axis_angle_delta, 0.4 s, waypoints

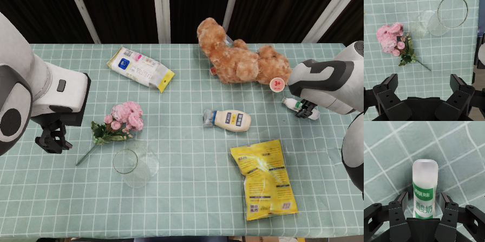R 560 -426 20, -1 1 -100, -90 44 1, 52. L 333 253 301, -1 1 -100, -100 -2 1, 85. Camera 163 0 814, 37 1 -93, 7 -100 2

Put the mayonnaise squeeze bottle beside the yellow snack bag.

right position: -0.3 0.5 5.7
